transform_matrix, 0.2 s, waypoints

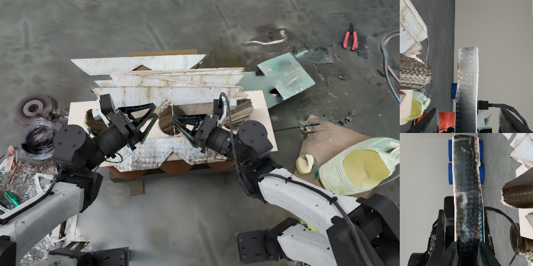R 304 -18 203, 56 82 -5, -1 -5 -100, 17. L 331 48 203, 58 -82 -3, 2 -2 100, 46. Camera 50 -9 724, 38 -10 -92, -12 -99 6
right matrix: 0.826 -0.006 0.564 0.304 -0.564 -0.054 0.824 -0.018 0.025 -0.999 -0.048 0.203; gripper: 0.017
left matrix: 0.817 0.023 0.577 0.331 0.577 -0.020 -0.816 0.048 -0.007 1.000 -0.030 0.203; gripper: 0.046

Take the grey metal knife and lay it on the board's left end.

right matrix: 0.826 -0.018 0.563 0.299 -0.563 -0.009 0.826 -0.009 -0.010 -1.000 -0.018 0.206; gripper: 0.011
left matrix: 0.813 0.018 0.582 0.334 0.582 -0.010 -0.813 0.040 -0.009 1.000 -0.019 0.206; gripper: 0.045
